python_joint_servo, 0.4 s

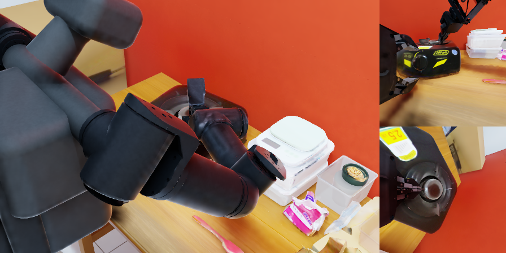R joints -47 -10 75 -82 -56 37 -15, 465 177 128, 44 63 -64, 82 -57 0, 2. L joints 46 18 -33 -122 -86 47 -5, 242 192 82, 87 17 -47, -46 -8 -88, 74. Camera -236 -645 973, 50 60 -62, 77 -64 0
right.servo_j([-0.829, -0.178, 1.309, -1.432, -0.978, 0.644, -0.256])
right.gripper.move(0.002)
left.servo_j([0.805, 0.307, -0.573, -2.122, -1.507, 0.825, -0.080])
left.gripper.move(0.074)

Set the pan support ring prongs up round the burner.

right.servo_j([-0.828, -0.175, 1.310, -1.425, -0.972, 0.637, -0.253])
right.gripper.move(0.000)
left.gripper.move(0.073)
